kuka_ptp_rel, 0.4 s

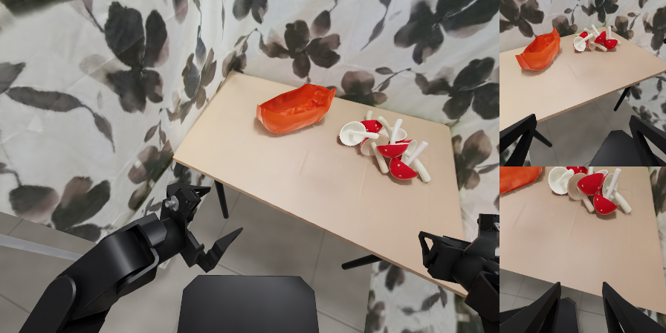R joints 38 14 -24 -123 -25 0 44, 326 -374 219, 71 -14 -69, -20 -98 0, 43. L joints -22 -21 -12 128 21 -28 -38, 355 71 288, 58 -70 -42, -77 -64 0, 99. Torso joints 0. Base. Camera 219 24 688, 50 -1 -86, 1 -100 2

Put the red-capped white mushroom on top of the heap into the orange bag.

R: GRIP(41.9)
SET_base({forward 19.3, left -4.0, turn_left 1.07})
